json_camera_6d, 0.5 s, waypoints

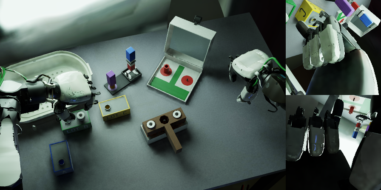R 283 -20 1060, -56 46 69, 22 89 -41, 50, tips 41 110 70, 45 35 76, 24 75 5, 38 73 -10, 51 70 -25. L -188 50 1052, 29 78 55, 82 -51 28, 32, tips 35 -98 75, 37 -40 78, 22 -73 12, 37 -72 -1, 51 -71 -14. Camera 1008, 0 -50 -87
{"right": {"position": [0.283, -0.020, 1.060], "rotation": [0.802, 0.078, 0.592, 0.216, 0.886, -0.410], "gripper": 0.050, "thumb": [0.041, 0.110, 0.070], "index": [0.045, 0.035, 0.076], "middle": [0.024, 0.075, 0.005], "ring": [0.038, 0.073, -0.010], "little": [0.051, 0.070, -0.025]}, "left": {"position": [-0.188, 0.050, 1.052], "rotation": [-0.498, -0.366, 0.786, 0.816, -0.505, 0.282], "gripper": 0.032, "thumb": [0.035, -0.098, 0.075], "index": [0.037, -0.040, 0.078], "middle": [0.022, -0.073, 0.012], "ring": [0.037, -0.072, -0.001], "little": [0.051, -0.071, -0.014]}}

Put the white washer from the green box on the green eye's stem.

{"right": {"position": [0.281, -0.018, 1.059], "rotation": [0.798, 0.081, 0.596, 0.219, 0.883, -0.414], "gripper": 0.055, "thumb": [0.041, 0.110, 0.070], "index": [0.045, 0.036, 0.076], "middle": [0.024, 0.075, 0.005], "ring": [0.038, 0.073, -0.010], "little": [0.051, 0.070, -0.025]}, "left": {"position": [-0.188, 0.058, 1.067], "rotation": [-0.502, -0.361, 0.786, 0.812, -0.509, 0.285], "gripper": 0.039, "thumb": [0.035, -0.096, 0.075], "index": [0.037, -0.040, 0.078], "middle": [0.022, -0.073, 0.012], "ring": [0.037, -0.072, -0.001], "little": [0.051, -0.071, -0.014]}}
